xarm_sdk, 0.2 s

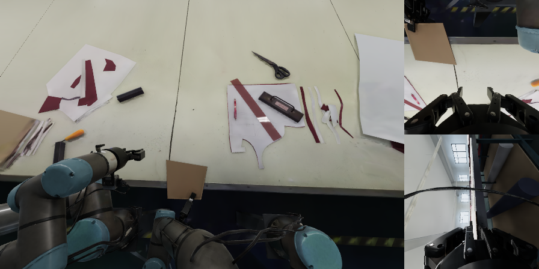R 145 44 5, 91 -42 -1, 1 5 -100, 18. L 299 285 185, 47 0 -88, 0 100 0, 68. Camera 122 -10 794, 39 3 -92, 4 -100 -1
right.set_servo_cartesian([144.6, 44.2, 5.0, -90.9, 2.7, -114.9])
right.set_gripper_position(179)
left.set_servo_cartesian([299.0, 285.5, 185.2, -179.9, 28.1, -179.9])
left.set_gripper_position(655)

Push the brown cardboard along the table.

right.set_servo_cartesian([114.1, 47.2, 5.0, -90.9, 2.8, -115.0])
right.set_gripper_position(188)
left.set_servo_cartesian([299.0, 285.3, 185.3, -179.9, 28.2, -180.0])
left.set_gripper_position(652)
